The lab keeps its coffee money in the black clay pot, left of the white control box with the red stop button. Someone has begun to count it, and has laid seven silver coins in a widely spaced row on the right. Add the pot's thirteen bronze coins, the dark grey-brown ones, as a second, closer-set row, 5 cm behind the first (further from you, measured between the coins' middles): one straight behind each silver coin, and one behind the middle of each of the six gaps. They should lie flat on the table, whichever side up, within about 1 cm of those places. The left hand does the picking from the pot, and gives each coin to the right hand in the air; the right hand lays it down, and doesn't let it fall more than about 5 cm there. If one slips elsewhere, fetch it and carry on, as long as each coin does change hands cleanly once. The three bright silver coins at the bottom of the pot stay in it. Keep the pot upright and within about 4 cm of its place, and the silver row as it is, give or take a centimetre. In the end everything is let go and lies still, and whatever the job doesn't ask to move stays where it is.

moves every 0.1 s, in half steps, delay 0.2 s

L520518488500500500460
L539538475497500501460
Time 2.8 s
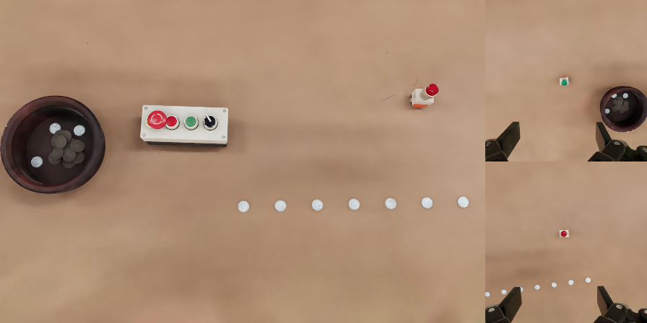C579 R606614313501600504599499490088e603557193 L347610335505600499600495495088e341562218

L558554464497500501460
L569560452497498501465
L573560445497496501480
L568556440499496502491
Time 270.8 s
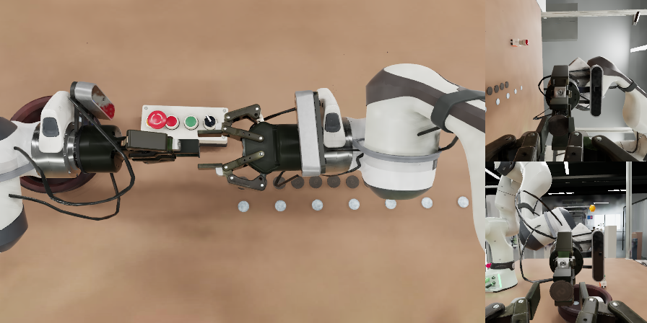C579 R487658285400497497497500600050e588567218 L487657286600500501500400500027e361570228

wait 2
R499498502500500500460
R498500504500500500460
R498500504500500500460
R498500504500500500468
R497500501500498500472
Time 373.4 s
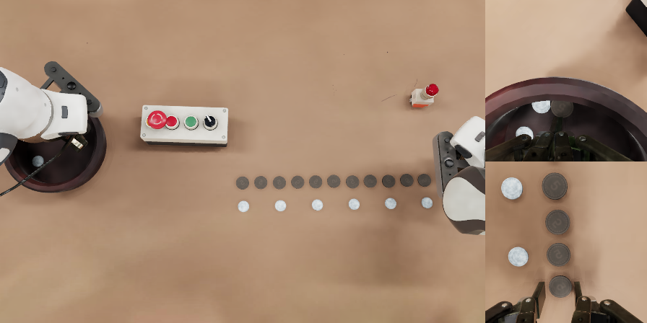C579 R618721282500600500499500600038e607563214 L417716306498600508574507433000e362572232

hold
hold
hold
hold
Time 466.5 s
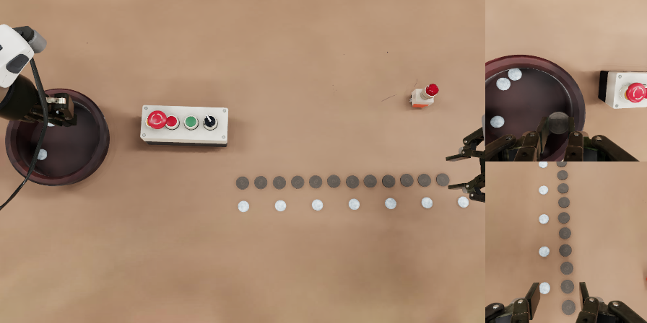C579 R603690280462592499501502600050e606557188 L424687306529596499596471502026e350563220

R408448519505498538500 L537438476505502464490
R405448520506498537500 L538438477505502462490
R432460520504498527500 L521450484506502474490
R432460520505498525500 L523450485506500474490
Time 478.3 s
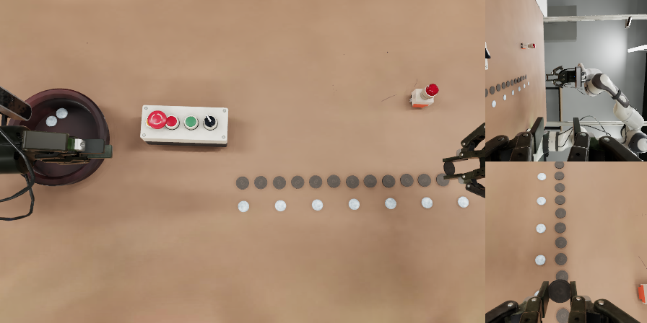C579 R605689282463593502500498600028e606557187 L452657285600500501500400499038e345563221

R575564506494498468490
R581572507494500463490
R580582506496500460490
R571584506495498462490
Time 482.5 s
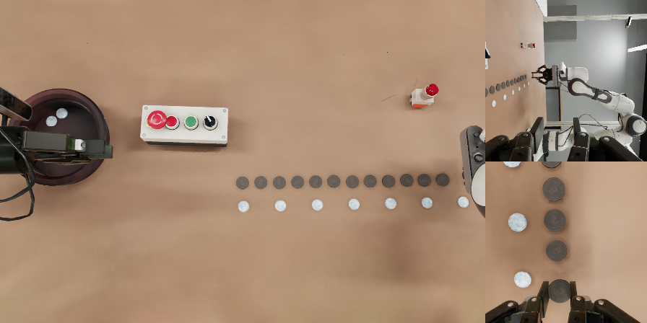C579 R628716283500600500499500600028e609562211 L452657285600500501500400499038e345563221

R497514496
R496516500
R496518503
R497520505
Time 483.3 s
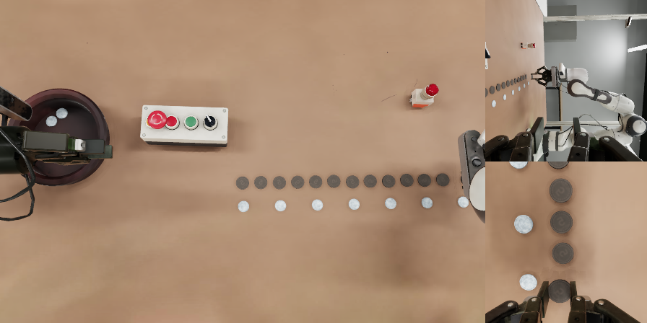C579 R627717281500600499499501600028e609562211 L452657285600500501500400499038e345563221

R500526509
R500528509
R500528509
R499528511
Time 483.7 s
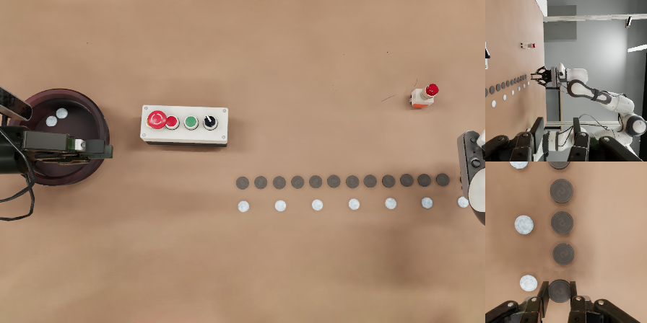C579 R627718281500600499499501600028e609562211 L452657285600500501500400499038e345563221

R499526511
R501526512
R501524512
R501524512
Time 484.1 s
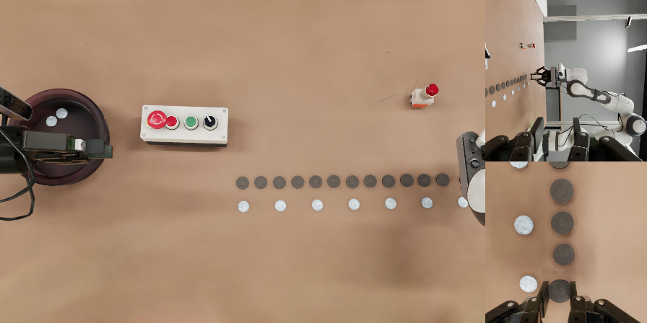C579 R627718280500600499499501600028e609562211 L452657285600500501500400499038e345563221

R500522509
R500518509
R502510510
R501502512
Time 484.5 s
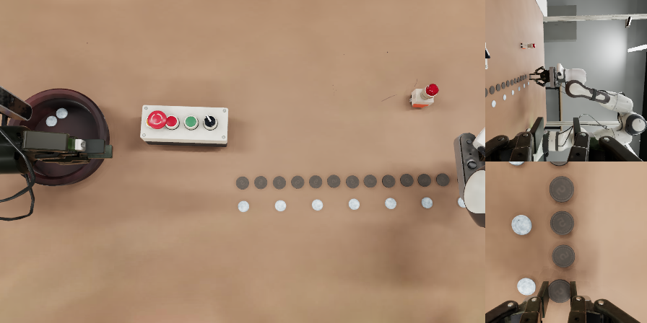C579 R627721280500600499498501600028e609563214 L452657285600500501500400499038e345563221

R500496509
R500494504
R499494497
R498496495
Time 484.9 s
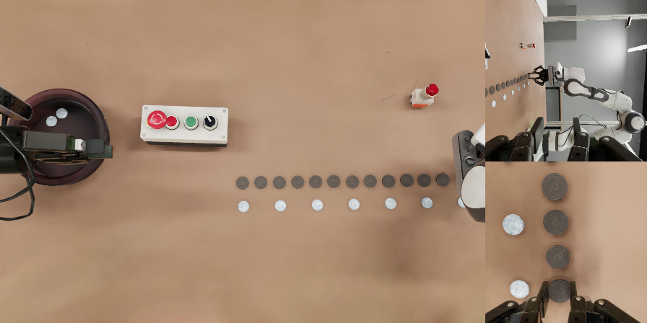C579 R627722282500600500500500600028e609564216 L452657285600500501500400499038e345563221

R499496493
R499496493
R499496493
R498496495
R498496495
R500496496
R499496497
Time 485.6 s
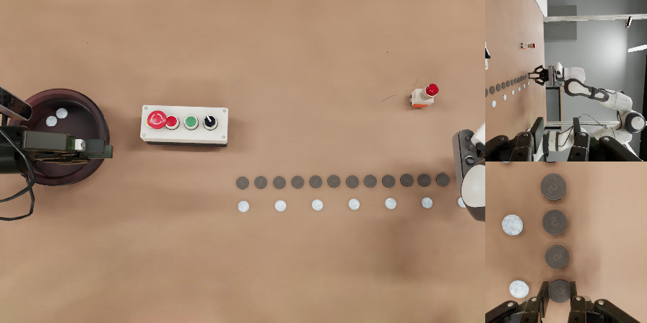C579 R627722282500600499500501600028e609564216 L452657285600500501500400499038e345563221

R499496497
R499494497502500501514
R499494497502500501510
R499490497503500499510
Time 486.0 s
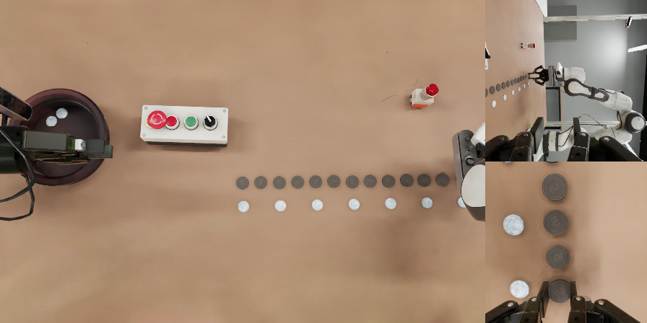C579 R627722282500600499499501600028e609564216 L452657285600500501500400499038e345563221

R499488497
R499450497
R500416496
R500382496
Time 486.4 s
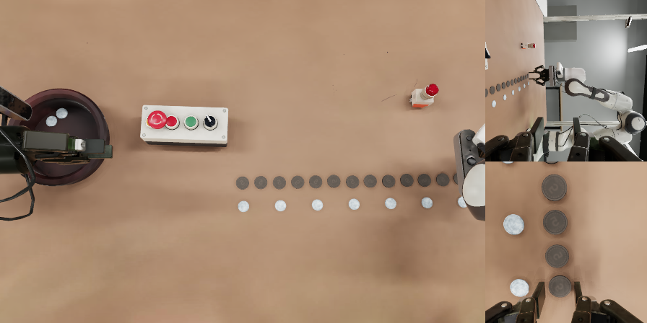C579 R627721282499600500499500600038e609563214 L452657285600500501500400499038e345563221

R503362495
R507356495
R510358494
R513404493501504494500
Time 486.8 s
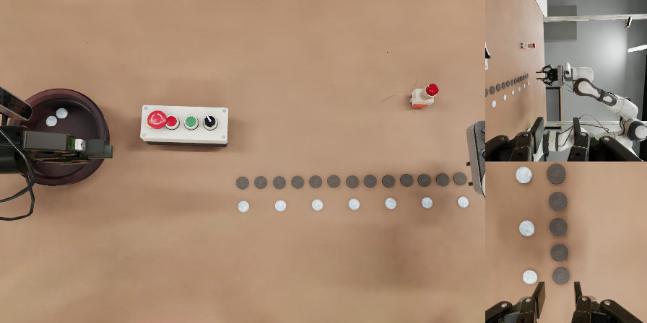C579 R626706283498600500498500600038e608559201 L452657285600500501500400499038e345563221

R515446496499504493500
R515484501498504495500
R517506502496504494500
R516512504496504494500
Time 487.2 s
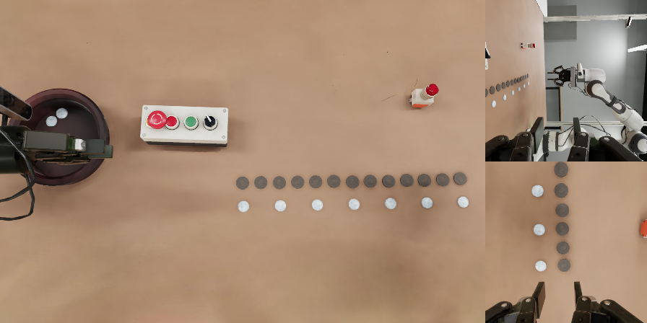C579 R625690281497600501497499600038e606556185 L452657285600500501500400499038e345563221

R516512504496504494500
R513512504498504495500
R508510506
R504508509
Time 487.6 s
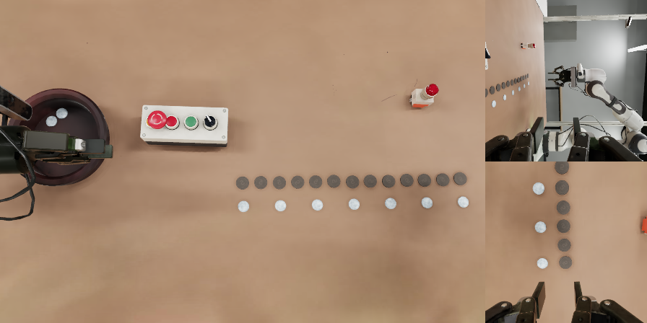C579 R627690281499600500499500600038e606556185 L452657285600500501500400499038e345563221

R501504512
R498500513
R496498512
R497496510
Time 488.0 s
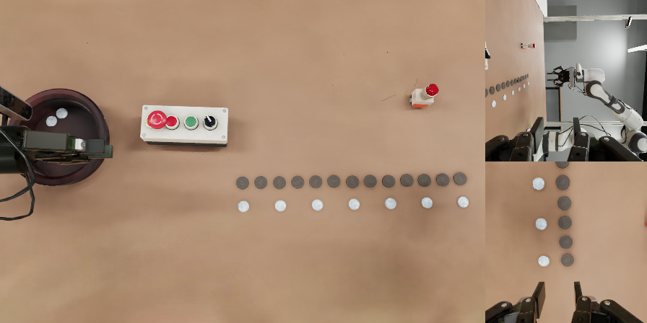C579 R628692281500600499500501600038e606557187 L452657286600500501500400499038e345563221

R497498505
hold
hold
hold
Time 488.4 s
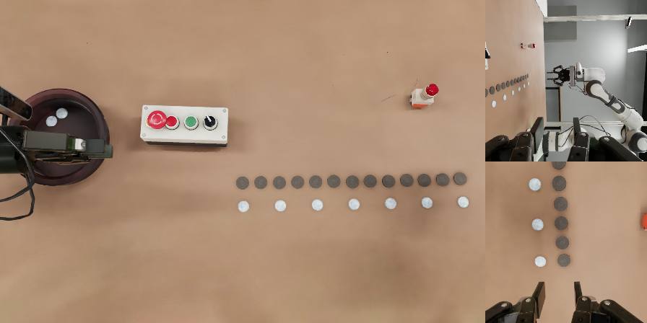C579 R627691282500600500499500600038e606557187 L452657286600500501500400499038e345563221

hold
hold
hold
hold
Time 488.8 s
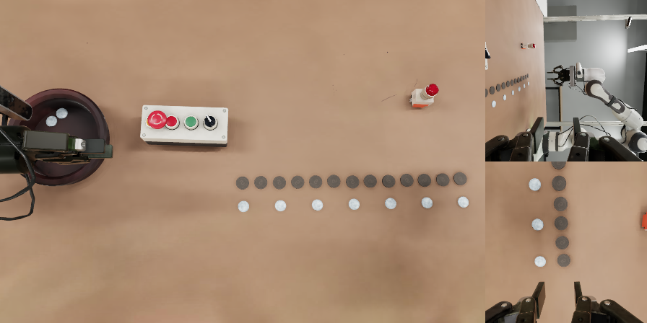C579 R627691282500600500499500600038e606557187 L452657286600500501500400499038e345563221

hold
hold
hold
hold
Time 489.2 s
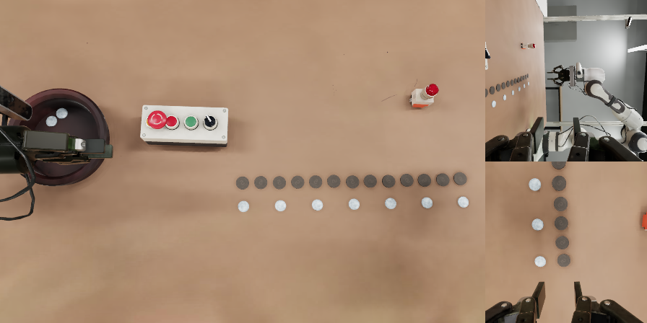C579 R627691282500600500499500600038e606557187 L452657286600500501500400499038e345563221

hold
hold
hold
hold
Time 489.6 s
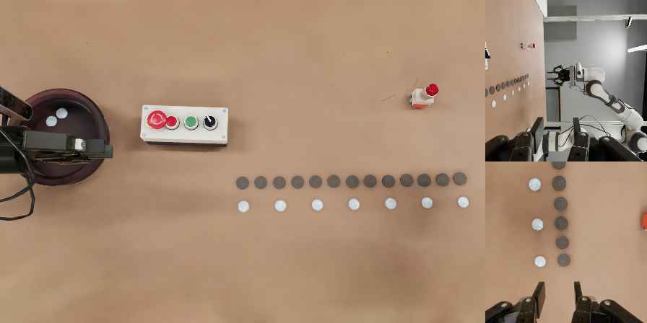C579 R627691282500600500499500600038e606557187 L452657286600500501500400499038e345563221

done
